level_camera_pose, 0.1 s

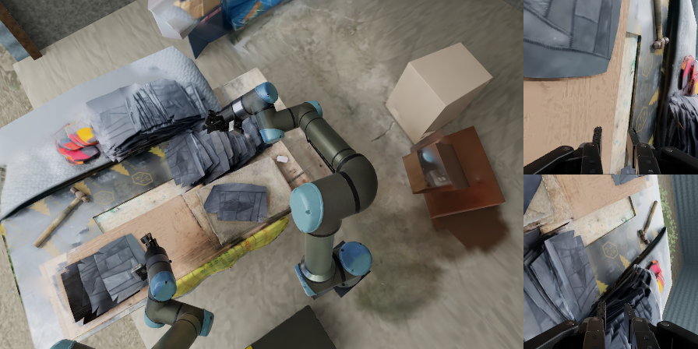R -210 1089 708, -77 64 -3, -64 -77 -3, 21. L -424 1255 317, -42 62 66, -38 -78 49, 29. Camera 1372, 0 91 42, 100 0 0
R447772427423564497436423497021 L394814329458562566462422549029

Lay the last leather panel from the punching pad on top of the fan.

R447772427423564497436423497022 L400814332462562568464422551029
